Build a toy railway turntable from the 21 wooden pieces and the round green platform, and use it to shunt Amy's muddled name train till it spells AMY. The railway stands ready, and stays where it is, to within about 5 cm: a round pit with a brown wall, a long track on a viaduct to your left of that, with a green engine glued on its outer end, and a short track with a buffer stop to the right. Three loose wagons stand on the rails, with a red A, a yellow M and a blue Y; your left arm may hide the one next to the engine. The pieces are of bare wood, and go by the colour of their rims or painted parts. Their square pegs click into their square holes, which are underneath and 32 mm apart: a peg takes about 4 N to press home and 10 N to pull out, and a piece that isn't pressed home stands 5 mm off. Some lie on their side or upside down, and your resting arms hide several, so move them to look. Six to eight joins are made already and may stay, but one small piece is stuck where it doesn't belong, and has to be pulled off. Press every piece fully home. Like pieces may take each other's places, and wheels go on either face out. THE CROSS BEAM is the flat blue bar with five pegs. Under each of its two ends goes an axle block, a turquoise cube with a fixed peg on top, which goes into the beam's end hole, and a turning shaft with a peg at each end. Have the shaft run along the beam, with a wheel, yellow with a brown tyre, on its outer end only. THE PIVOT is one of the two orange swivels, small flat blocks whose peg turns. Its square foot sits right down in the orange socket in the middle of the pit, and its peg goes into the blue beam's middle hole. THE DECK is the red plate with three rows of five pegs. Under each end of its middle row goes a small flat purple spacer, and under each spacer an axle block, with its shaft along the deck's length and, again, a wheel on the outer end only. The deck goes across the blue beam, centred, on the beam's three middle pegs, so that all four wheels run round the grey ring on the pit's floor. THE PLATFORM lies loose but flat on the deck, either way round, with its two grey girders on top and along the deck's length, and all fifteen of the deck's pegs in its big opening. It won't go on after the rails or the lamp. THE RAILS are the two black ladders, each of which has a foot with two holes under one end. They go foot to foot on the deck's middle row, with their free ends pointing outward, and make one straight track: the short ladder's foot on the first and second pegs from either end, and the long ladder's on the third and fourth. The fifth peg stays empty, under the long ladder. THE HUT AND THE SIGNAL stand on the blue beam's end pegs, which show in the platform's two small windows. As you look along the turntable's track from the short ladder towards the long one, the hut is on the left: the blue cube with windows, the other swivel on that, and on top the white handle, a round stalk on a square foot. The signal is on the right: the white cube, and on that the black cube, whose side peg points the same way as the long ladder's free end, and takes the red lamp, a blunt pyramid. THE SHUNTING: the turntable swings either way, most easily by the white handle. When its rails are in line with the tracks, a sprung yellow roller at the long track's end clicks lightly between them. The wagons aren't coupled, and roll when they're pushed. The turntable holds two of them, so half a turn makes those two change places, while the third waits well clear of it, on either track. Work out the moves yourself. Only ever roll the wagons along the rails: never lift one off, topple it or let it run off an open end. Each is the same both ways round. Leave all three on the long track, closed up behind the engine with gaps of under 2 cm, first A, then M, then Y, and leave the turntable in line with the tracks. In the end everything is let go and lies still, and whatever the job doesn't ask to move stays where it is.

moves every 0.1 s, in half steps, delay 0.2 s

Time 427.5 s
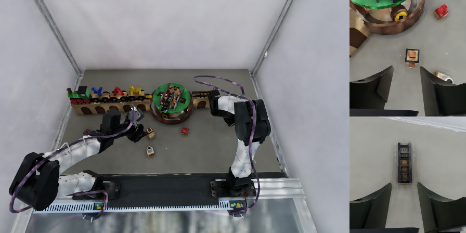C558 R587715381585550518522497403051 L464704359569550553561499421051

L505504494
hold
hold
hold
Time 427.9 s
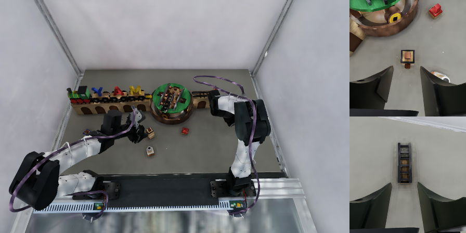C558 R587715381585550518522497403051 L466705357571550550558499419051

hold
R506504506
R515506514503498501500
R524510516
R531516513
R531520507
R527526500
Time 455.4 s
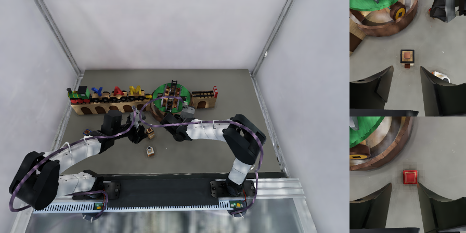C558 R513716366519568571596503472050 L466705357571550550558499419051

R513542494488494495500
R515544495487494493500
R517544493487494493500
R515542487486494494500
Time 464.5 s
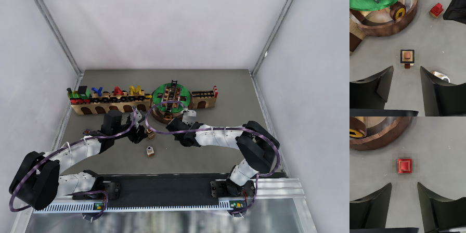C558 R516715357509571570599498489051 L466705357571550550558499419051

R496502514503500501500
R493510525503498503500
R494518533
R496522535
R496516522
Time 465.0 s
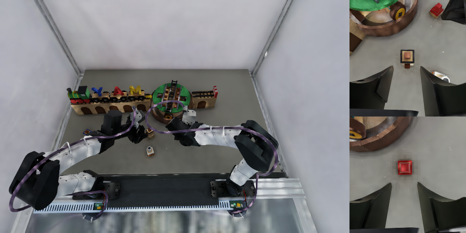C558 R516717360509571570599499489051 L466705357571550550558499419051

R499516517
R500516513
R504520511
R506520506
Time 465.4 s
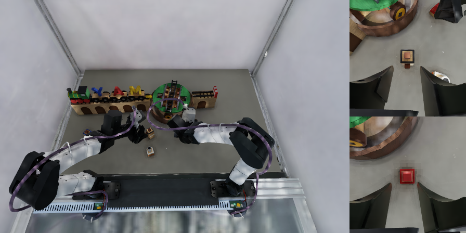C558 R515718364507570571599500489051 L466705357571550550558499419051

R509520501497500497500
R511522501
R515526500496500495500
R515522500
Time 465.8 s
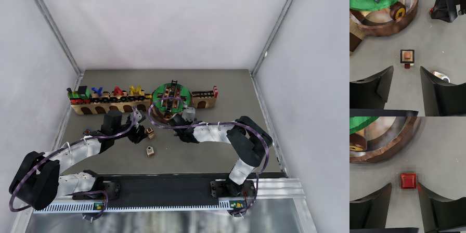C558 R515720365508570571599500489051 L466705357571550550558499419051

R511516496
R508514493
R510514491
R510514491
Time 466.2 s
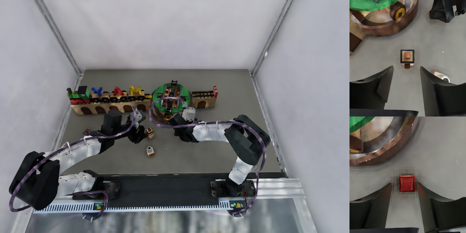C558 R516721367508570571599500489051 L466705357571550550558499419051

R510512491
R505508496
hold
hold
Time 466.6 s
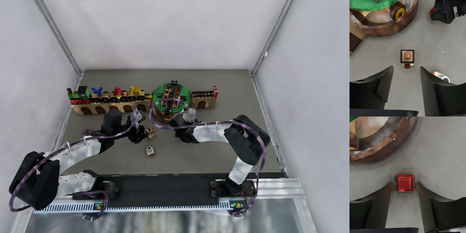C558 R517723365509571570599498489051 L466705357571550550558499419051

hold
hold
R500500500500502500466
R500500500500502500466
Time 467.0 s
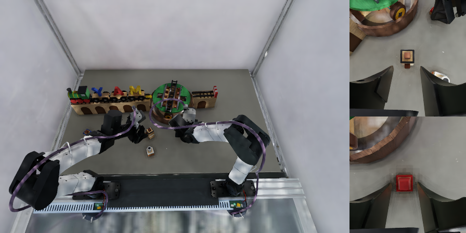C558 R517723365509571570599498489051 L466705357571550550558499419051

R502500499500502500460
R500500500500500500470
R502500499500500500470
R500500500500500500470
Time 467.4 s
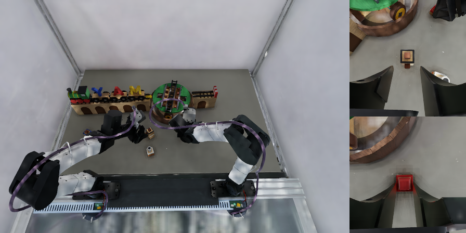C558 R517723365509571570599498489031 L466705357571550550558499419051

R500500500
R500500500
R505488496497500497490
R508480491496500495490
R510478491494500495490
R508472493
R503466497497500499490
R495460504
R490456507504500505490
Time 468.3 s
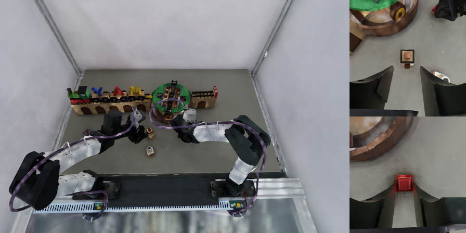C558 R519723364511572568599495489031 L466705357571550550558499419051

R485450513507500508490
R481450514507500510490
R482454516507500510490
R481458514507500508490
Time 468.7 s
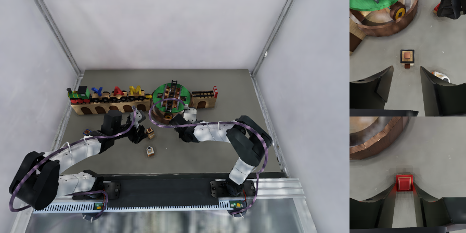C558 R519721363512573567599494490031 L466705357571550550558499419051

R485464513507500508490
R485464513506500506490
R485464513507500508490
R485464513507500508490
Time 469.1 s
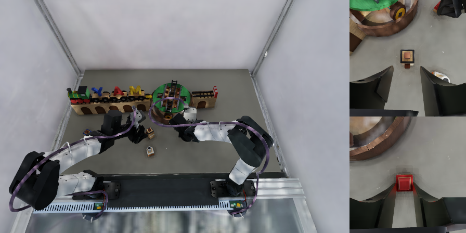C558 R519720364512573568599494490031 L466705357571550550558499419051

R485468511507500508490
R490478507504500505490
R496494501
hold
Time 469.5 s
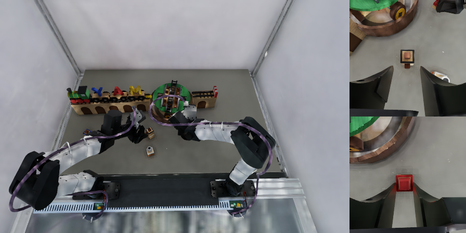C558 R517716366509571570599498489031 L466705357571550550558499419051

R501506497
R501506497
R500504500
R500504500
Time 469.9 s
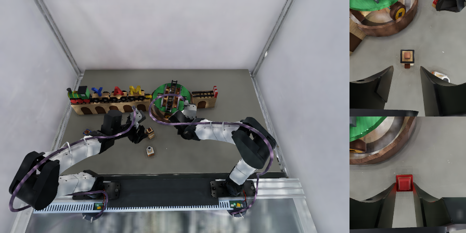C558 R517715365509571570599498489031 L466705357571550550558499419051

R500504500
R500504500
R500504500
R500504500
hold
L513502515504498499500
L525504526505496496500
L525504528505496496500
L528502531505496496500
L527494533507496496500
L529494533506496494500
L528494531506498494500
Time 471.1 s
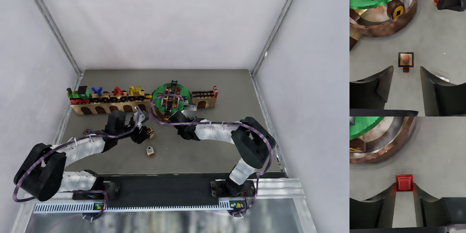C558 R517716365509571569599498489031 L469709359570552549558498419051

L523492528506496494500
L523490526507498496500
L522490525507498496500
L522488523505498496500
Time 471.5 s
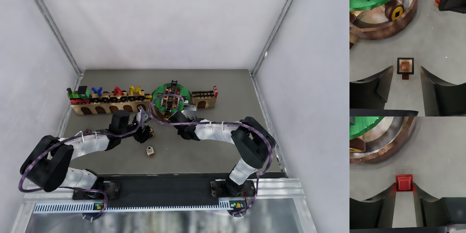C558 R517716365509571569599498489031 L471711361570552549558498418051

L516490518505498496500
L511490515503498497500
L509488514503498497494
L508488512503498497494
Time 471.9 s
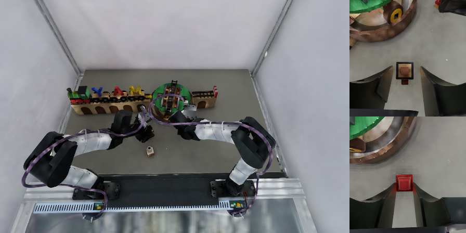C558 R517716365509571569599498489031 L473712362571552548557498418051

L508488512503498497495
L508488512
L508488512
L507488510
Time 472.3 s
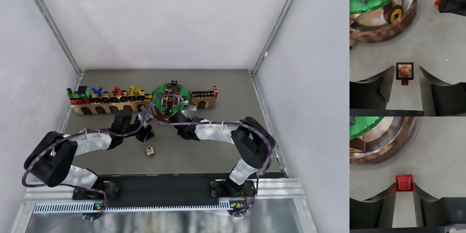C558 R517716365509571569599498489031 L473712362571552548557498418046

L505490509503498497494
L503496503502498499494
L501498502500498500495
hold
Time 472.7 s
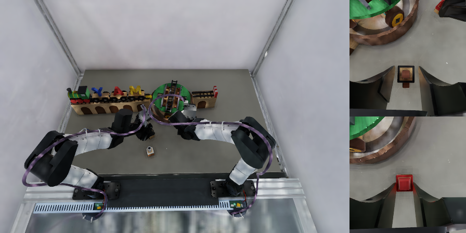C558 R517716365509571569599498489031 L474710363571550549558498419041

hold
hold
L497502499500500500478
L497502499500500500478
